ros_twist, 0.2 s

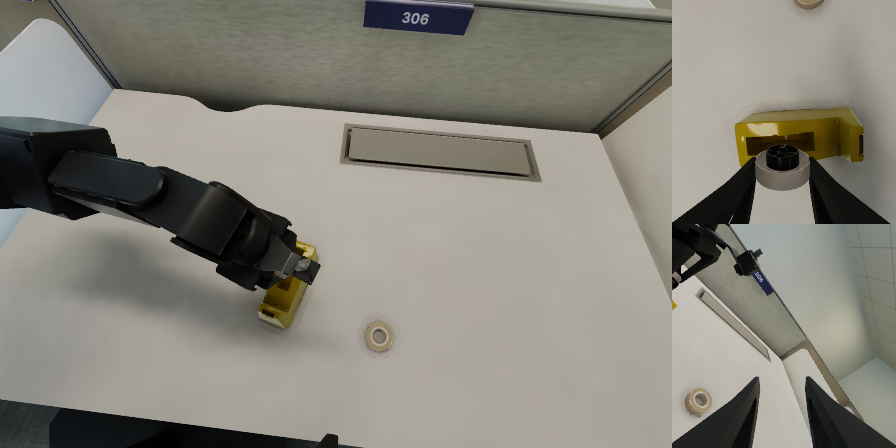R 424 -43 203, 71 69 15, 32 -49 81, 35. L 439 197 127, 30 -11 -95, -76 -63 -16, 39. Camera 452 38 549, 20 40 -89, 91 -41 2

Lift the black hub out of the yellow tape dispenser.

right_twist: {linear: {x: -0.013, y: 0.088, z: 0.003}, angular: {x: -0.31, y: -0.37, z: 0.39}}
right_gripper: {position: 0.035}
left_twist: {linear: {x: 0.003, y: -0.024, z: 0.073}, angular: {x: -0.06, y: 0.10, z: -0.69}}
left_gripper: {position: 0.033}
